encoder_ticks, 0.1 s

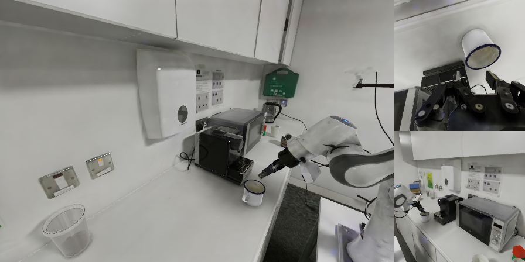R joints 5 -41 12 -171 7 165 24, 413 98 131, 57 6 -82, 15 97 18, 57. Camera 293 702 546, 60 -71 -36, -77 -64 0
2109,1581,2190,102,2127,3927,2319,57

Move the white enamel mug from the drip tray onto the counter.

2119,1469,2172,113,2127,3817,2311,87
